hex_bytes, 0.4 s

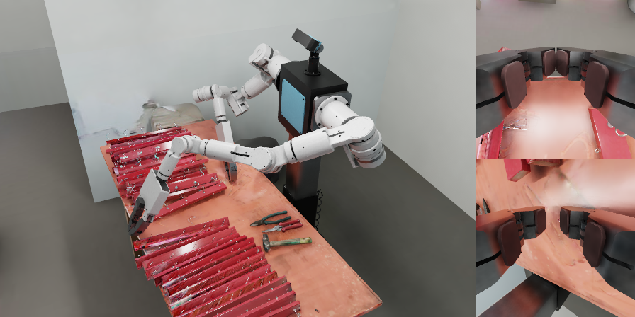R -28 1275 1684, 18 80 -57, -22 60 77, 34. L -444 1267 1299, -48 85 -21, -38 0 92, 17. Camera 1298, 0 56 83, 100 0 0

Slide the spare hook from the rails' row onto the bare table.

7FE8437CD8007F37EEA64800800800800800800CF1
